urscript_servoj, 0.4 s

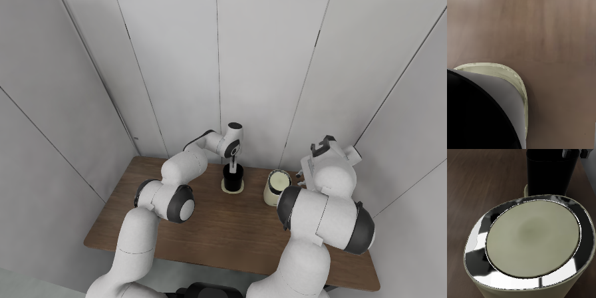R joints -3 14 -31 -113 42 99 -91, 502 -431 180, 5 64 -77, 100 -8 -1, 31. L joints -16 45 -18 -71 13 112 -75, 650 -105 120, -4 1 -100, 100 -8 -4, 29. Camera -74 -61 1019, 69 1 -73, 0 -100 -1
servoj([-0.0478, 0.2485, -0.5367, -1.9774, 0.7266, 1.7236, -1.5915]) # right
rq_move(154) # right
servoj([-0.2856, 0.7858, -0.3078, -1.2397, 0.2184, 1.9522, -1.3051]) # left
rq_move(161) # left

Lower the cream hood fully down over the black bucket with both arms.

rq_move(156) # right
servoj([-0.2698, 0.7093, -0.3436, -1.2175, 0.1621, 1.8746, -1.2939]) # left
rq_move(156) # left
